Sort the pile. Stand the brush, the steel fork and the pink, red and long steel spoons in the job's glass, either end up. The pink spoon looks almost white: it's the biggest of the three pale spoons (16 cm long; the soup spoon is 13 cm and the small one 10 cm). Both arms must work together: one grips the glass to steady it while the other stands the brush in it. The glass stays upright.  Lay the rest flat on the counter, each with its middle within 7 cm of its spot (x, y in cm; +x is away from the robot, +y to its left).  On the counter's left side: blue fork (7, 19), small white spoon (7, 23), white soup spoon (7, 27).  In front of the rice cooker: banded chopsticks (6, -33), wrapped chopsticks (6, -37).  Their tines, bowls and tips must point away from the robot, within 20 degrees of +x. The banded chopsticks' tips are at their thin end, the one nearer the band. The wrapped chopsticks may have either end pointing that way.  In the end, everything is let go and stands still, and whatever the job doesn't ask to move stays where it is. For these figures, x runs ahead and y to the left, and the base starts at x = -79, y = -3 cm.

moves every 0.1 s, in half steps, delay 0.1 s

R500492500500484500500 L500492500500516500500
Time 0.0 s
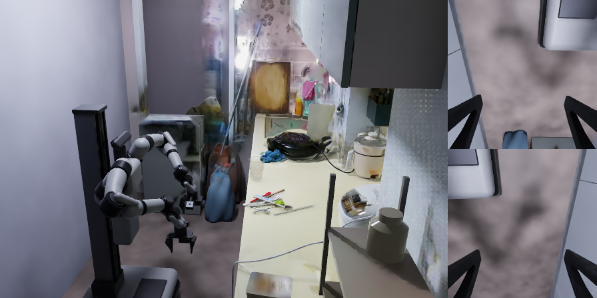C519 R456769652502600498599498488089e396680605 L462770745498600500400498508089e415681805

R496486500500468502500 L501484506500530500500
R496482496500462502500 L499480512502536500500
R497482492498464500500 L502480516504536500500
R495484490498464502500e479460508 L499480512504536500500e479456494
R495484492500462504500e483460510 L499480512502534500500e479456492
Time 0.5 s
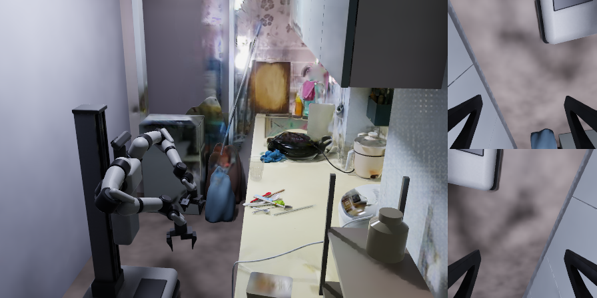C519 R456766653502600499598498520089e392675606 L461767744498600499409499540089e412676805

R505476493500464500500 L509474511502534498500
R504474498498462498500 L511474511502536498500
R497480494498464500500 L504480518504534500500
R499480492498464502500 L506480518504534498500
R501480490498464500500 L508478515504536498500
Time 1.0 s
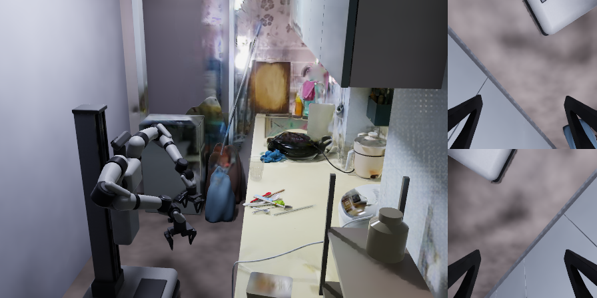C519 R456762654501600500587499549089e389670607 L461762743499600498425500566089e408670805

R501480492498462500500 L506478516504534500500
R499480494498462502500 L508478515502534500500e491478493
R501478494498464500500e499484508 L508478515502536498500e493478493
R501478494500464500500e501484508 L509478511502536496500
R502478498500462500500 L508478503500536496500
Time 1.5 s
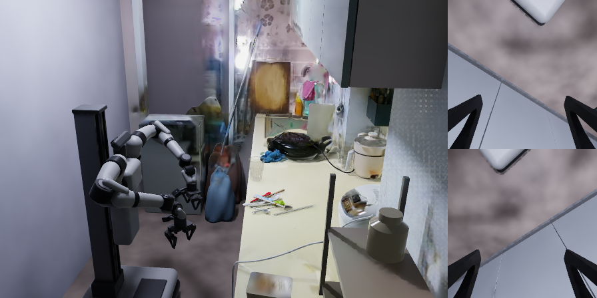C519 R456757652501600500566500575089e388668607 L461758745498600500451499587089e406667804

R502482502500460500500 L508476503500536498500
R504482500500460500500 L509478507500536498500
R504480500500462500500 L509478505500536498500
R502480502500462498500 L509478505500536498500
R502478504500462498500 L508478503500536496500
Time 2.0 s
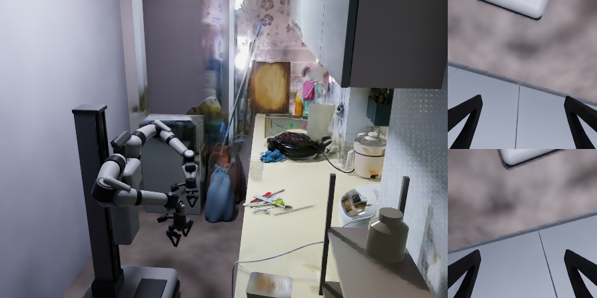C519 R456753652500600499533501594089e389667608 L461752745498600499487500599089e407666803

R502478502502462500500 L508478503500536498500
R504486502502478500500 L507486505500520498500
R502494500500492500500 L508494503
R500498502 L504498504
L505498506
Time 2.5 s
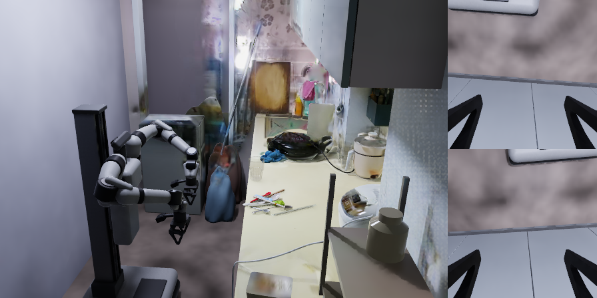C519 R456750652500600500517500599089e391667608 L461750745499600499504501600089e409665803

L505498506
L505498506
L504498504
L504498504
L502498504
L502498504
L504498504
L504498504
L502498502
L502498502
L502498504
L504498504
L504498504
L502498502
L502498502
L504498504
L504498504
L502498502
L502498504
L504498504
L504498504
R500486500e500486500 L502484502e500486500
R500472500e500472500 L502470502e500472500
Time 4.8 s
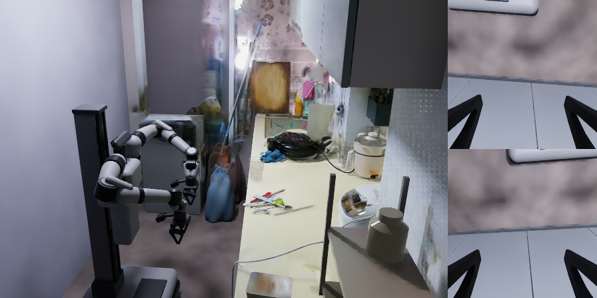C519 R456749652501600499517500599089e391665609 L462749745500600499503501600089e408664803

R502462500e500462498 L504462504e502462502
R502464502e505460493 L504462502e509458505
R500460502e505454491 L500460502e509452507
R498456502e503452492 L502454502e507450505
R502456502e503452492 L502454502e507452507
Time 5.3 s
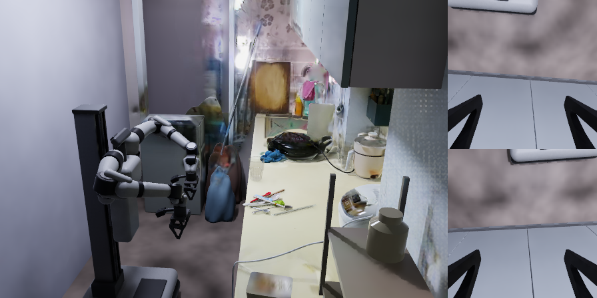C519 R457742652501600499516501599089e391659609 L462742745500600499503501600089e408658802

R496458500e505450489 L500456502e509450509
R498456500e503450492 L502454502e507448505
R500454500e501450494 L500454502e504448504
R502456498e501452494 L500456502e505452506
R498458500e503450492 L500456502e507452507
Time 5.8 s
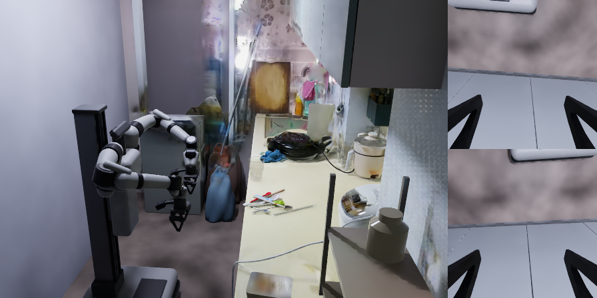C519 R457732652501600499516500599089e391650609 L462732745500600499503501600089e408649802

R500458500e505452489 L502456502e509452509
R500470502e507464489 L500470502e511462509
R498470502e505462489 L500468504e509460507
R498468500e503460492 L500464502e507460507
R500460500e503454492 L500456500e507454507
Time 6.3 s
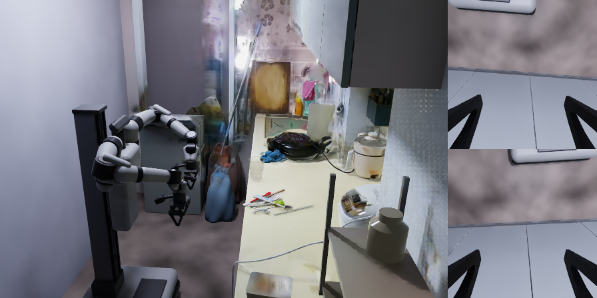C519 R456725652500600499516501599089e391643609 L462725745500600499503501600089e408641802

R502456500e503452492 L502454502e507452507
R498458502e505450489 L498458504e509450507
R498456502e503450492 L500454504e507448505
R500454500e501450494 L502452504e505448506
R502456498e501452492 L502456502e505452506
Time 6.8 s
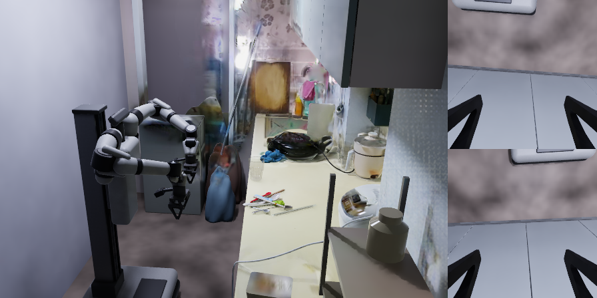C519 R457716652501600499516501599089e391634609 L462716745500600499504501600089e408633802

R500458500e503452492 L500458504e507450507
R498458500e501452492 L502452504e505450506
R500456498e501452492 L502454502e505452508
R498458500e503450492 L498458502e507450507
R498456500e503450492 L500454504e507448505
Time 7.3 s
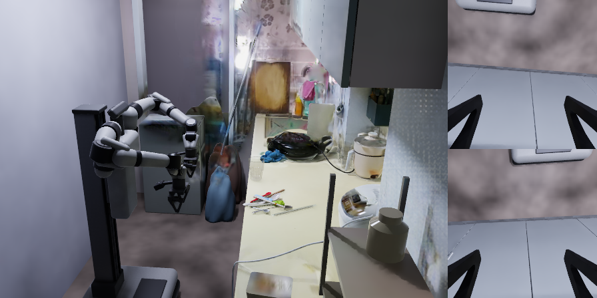C519 R456709652500600500516500599089e391626609 L462709745500600499503501600089e408625802

R502456500e503452492 L502454502e507450507
R496458502e505450489 L500456502e509450509
R498454502e503450492 L500454504e507450507
R500454500e501450494 L500454502e505450506
R502456498e501452494 L502456502e507452505
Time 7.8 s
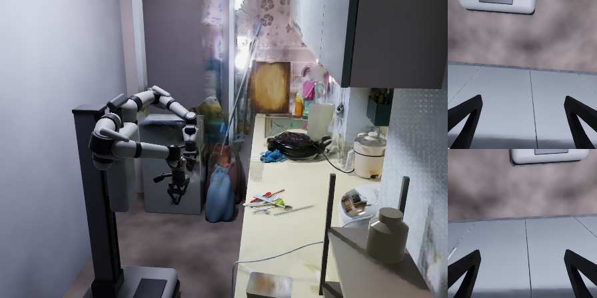C519 R457698653501600500516500599089e391617609 L462699745501600499503501600089e408615802

R500458498e503450492 L498456502e507450507
R498460498e503452492 L502452504e505450506
R500458498e503452492 L502456504e505452508
R496458500e503450492 L499458506e507450507
R498454502e503450492 L500454504e507448505
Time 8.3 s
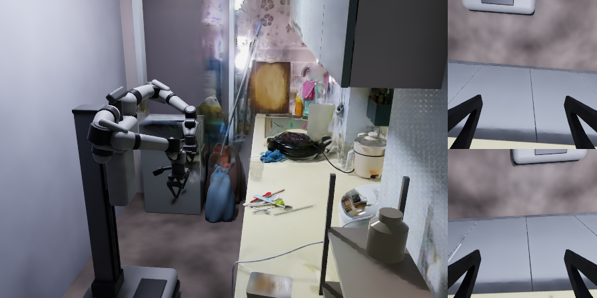C519 R456690652500600499516501599089e391608609 L462690745500600499503501600089e408607802

R502456502e503452492 L502454502e507450507
R496460502e505452489 L500456504e509450509
R498456502e503450492 L502454504e507448507
R502456500e503450490 L502456502e507450507
R498458500e505450489 L500458504e509450509
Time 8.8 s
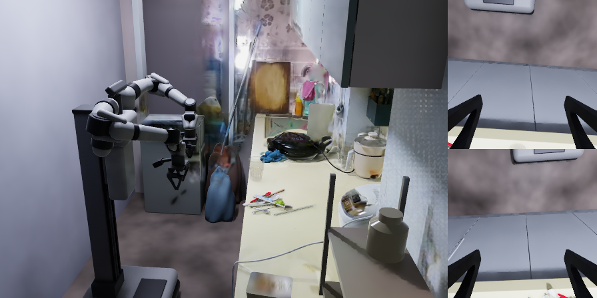C519 R457682652501600499516501599089e391600610 L462682745500600499503501600089e407599802

R498458500e503450490 L502454504e507448507
R500460502e501456494 L500458502e505454506
R502476498e501472492 L500474500e505472508
R496492500e503484492 L500488504e507482507
R500496500e501490494 L500494504e505490506
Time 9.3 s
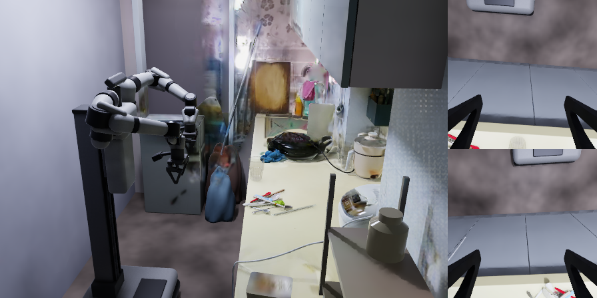C519 R456675653500600500516500599089e391593609 L462675745500600499504501600089e408592802

Re501494494 L500498504e505492506
Re501494494 L500498504e505494506
L502496504
L500498504
L500496504
L502496504
L500496504
L500496504
L502496504
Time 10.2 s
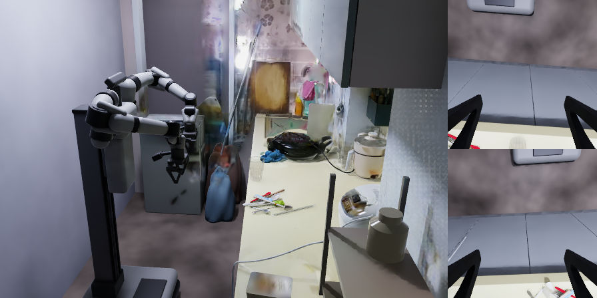C519 R456675652500600500516500599089e391593609 L462675745500600499503501600089e408592802

L502496504
L502496504
L502496504
L502496504
L500498504
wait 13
B505500500
B510500500
B515500501
B518500500
B519500500
B519500500
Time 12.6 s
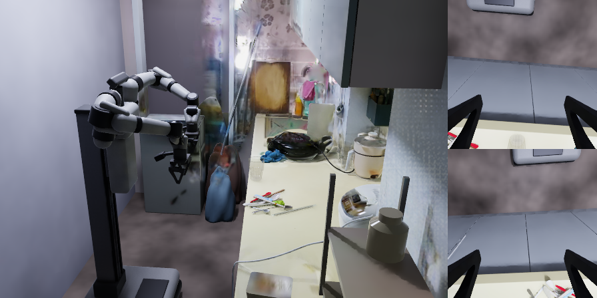C519 R460675652500600500516500599089e394593609 L466675745500600499503501600089e411592802

B519500500
B519500500
B519500500
B519500500
B519500500
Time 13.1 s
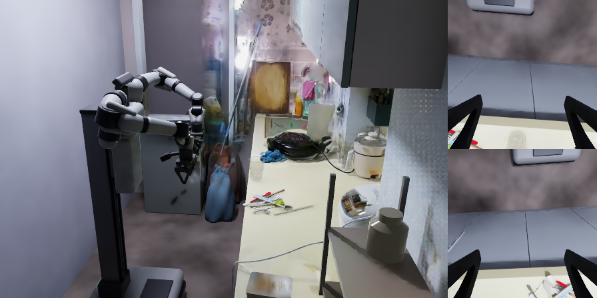C519 R466675651500600500516500599089e401593608 L472675744500600499503501600089e418592801

B519500500
B519500500
B519500500
B520500500
B520500500
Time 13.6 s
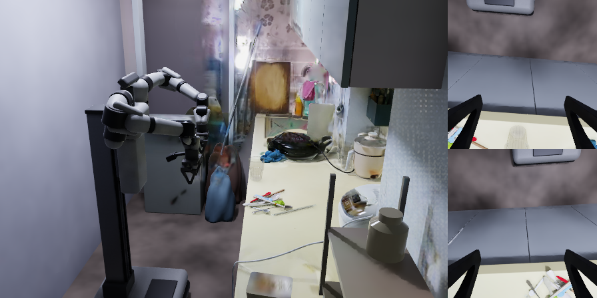C519 R473675651500600500516500599089e408593608 L479675744500600499503501600089e424592801

B520500500
B519500500
B519500500
B519500500
B519500500
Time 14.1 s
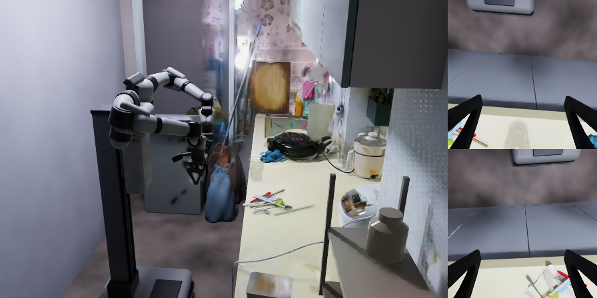C519 R479675650500600500516500599089e414593607 L485675743500600499503501600089e431592800

B519500500
B519500500
B519500500
B519500500
B519500500
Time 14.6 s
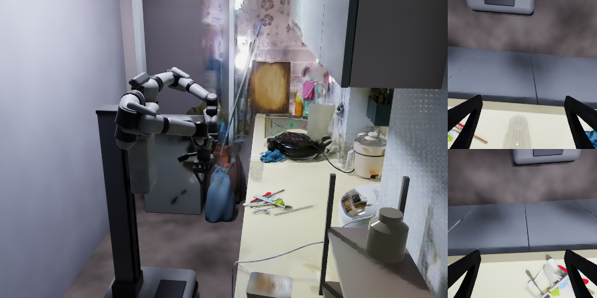C519 R485675650500600500516500599089e420593606 L491675743500600499503501600089e437592799

B519500500
B519500500
B519500500
B519500500
B519500500
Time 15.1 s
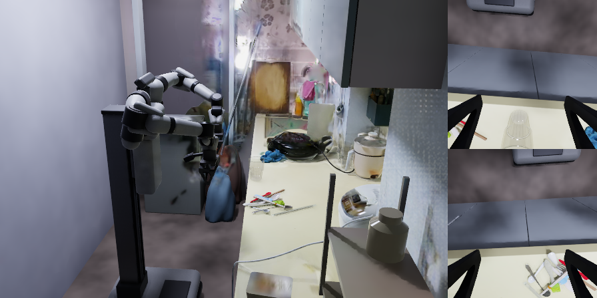C519 R492675649500600500516500599089e426593606 L498675742500600499503501600089e443592799

B519500500
B520500500
B520500500
B520500500
B519500500
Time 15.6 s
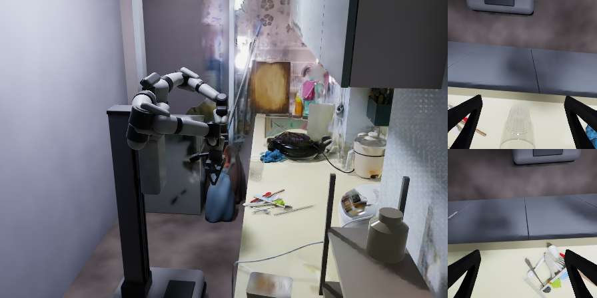C519 R498675648500600500516500599089e433593605 L504675741500600499503501600089e450592798

B519500500
B519500500
B519500500
B519500500
B519500500
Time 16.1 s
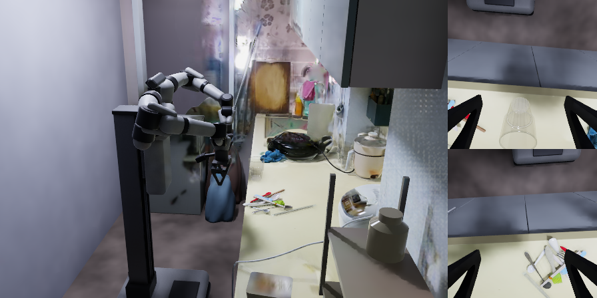C519 R504675648500600500516500599089e438593605 L509675741500600499503501600089e455592798

B519500500
B519500500
B519500500
B519500500
B519500500
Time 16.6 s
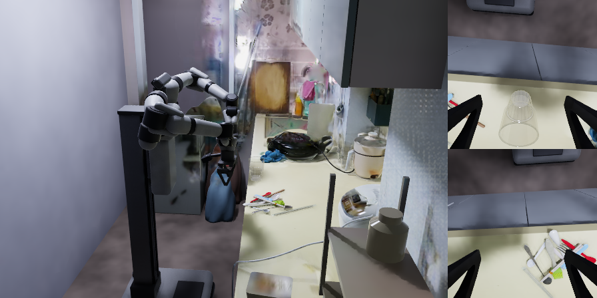C519 R510675647500600500516500599089e445593604 L516675740500600499503501600089e462592797

B519500500
B520500500
B520500500
B520500500
B519500500
